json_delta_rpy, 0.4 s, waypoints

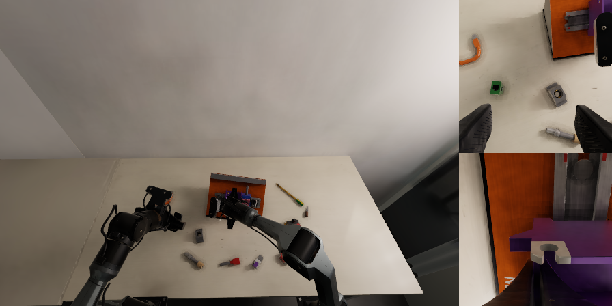R 371 -2 91, 45 -5 -89, 88 -13 45, 4. L 251 219 274, 52 -17 -84, -31 -95 1, 70. Camera -52 34 926, 67 -2 -74, -1 -100 2

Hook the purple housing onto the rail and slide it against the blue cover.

{"right": {"position": {"x": 0.2, "y": -0.6, "z": -8.2}, "rotation": {"roll": -1.1, "pitch": -6.7, "yaw": 0.1}, "grip": 0.00}, "left": {"position": {"x": -0.1, "y": 0.0, "z": 0.0}, "rotation": {"roll": 0.1, "pitch": -0.2, "yaw": 0.1}}}
